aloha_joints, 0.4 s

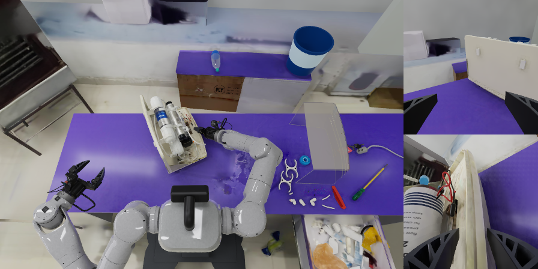R joints -177 66 123 -72 162 -1 31, 563 -6 55, 48 77 -42, 23 -57 -79, 32. L joints 152 -64 -172 -118 -56 22 -65, 242 444 296, 89 -38 -26, -40 -92 -1, 90. Camera -120 -36 1304, 46 0 -89, 1 -100 1
[2.654, -1.113, -3.000, -2.068, -0.979, 0.384, -1.126, 1.00, -3.095, 1.158, 2.149, -1.263, 2.830, -0.018, 0.537, 0.36]

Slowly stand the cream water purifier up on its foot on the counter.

[2.654, -1.113, -3.000, -2.068, -0.979, 0.384, -1.126, 1.00, -3.101, 1.187, 2.116, -1.232, 2.861, -0.012, 0.578, 0.00]
